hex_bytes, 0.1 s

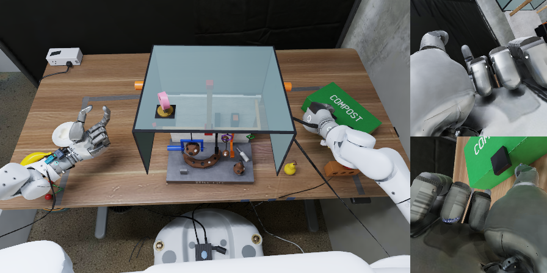R 416 759 512, 74 47 48, 55 0 -84, 56, tips -68 -133 231, -66 -199 232, -28 -145 132, -7 -147 129, 13 -153 122. L -323 627 471, 45 -83 33, 79 54 29, 29, tips -67 148 218, -68 187 219, -33 152 123, -12 153 120, 8 160 113. Camera 868, 0 86 51, 100 0 0

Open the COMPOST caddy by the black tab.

80080080080080080063B800800800800800800800800800800800800800800800800800800800800800AC5800800800800800800800800800800800800800800800
